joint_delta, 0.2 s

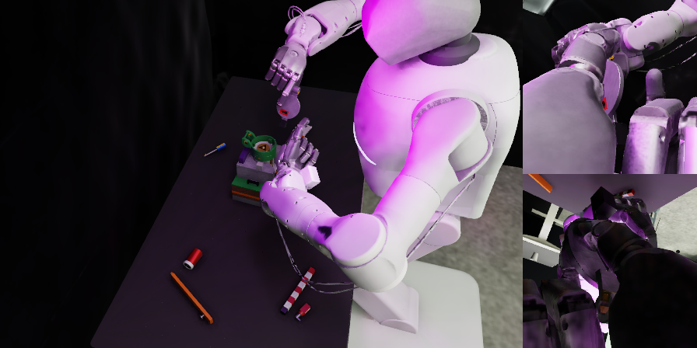R joints 88 -58 4 114 -119 -10 26, 380 -10 308, 23 52 -82, -25 -78 -57, 3, tips -42 -88 194, -42 -96 193, -28 -77 98, -6 -78 91, 12 -85 82. L joints 65 -59 -2 103 24 41 -19, 301 36 298, -35 -62 70, -2 -74 -67, 38, tips -50 73 197, -48 120 197, -26 79 99, -6 81 93, 13 87 83. Camera 227 890 994, 16 -67 -72, -97 -22 0

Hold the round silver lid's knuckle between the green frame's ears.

R500500500500500500500497t500500500i500500500 L512516463491611474468502t500501500i500499500
